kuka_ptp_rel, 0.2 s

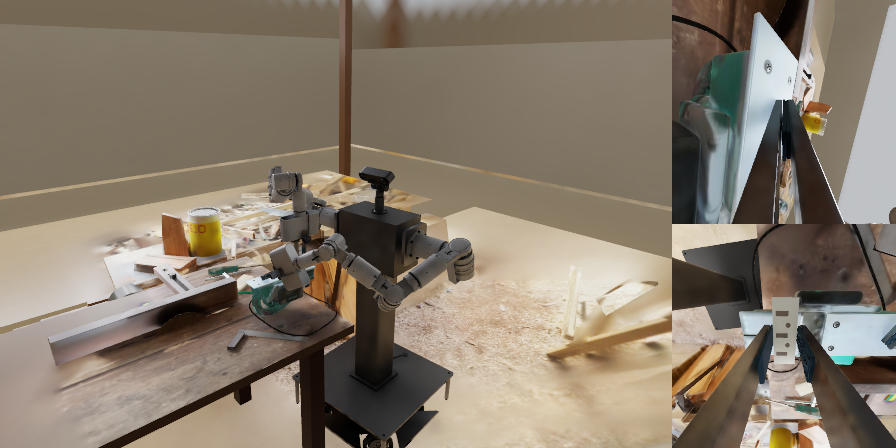R joints 26 98 23 -47 98 121 -20, 361 -104 209, 0 0 -100, 99 -13 0, 24. L joints -156 -106 143 -73 -57 60 -83, 514 -141 169, 19 -84 -51, 11 -49 86, 0. Torso joints 0. Base. Camera 1426 1078 930, -69 -64 -34, -68 73 0

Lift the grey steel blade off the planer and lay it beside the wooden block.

R: PTP_REL {A1 1.09, A2 0.56, A3 0.32, A4 1.80, A5 -0.09, A6 0.67, A7 -0.94}
R: GRIP(19.3)
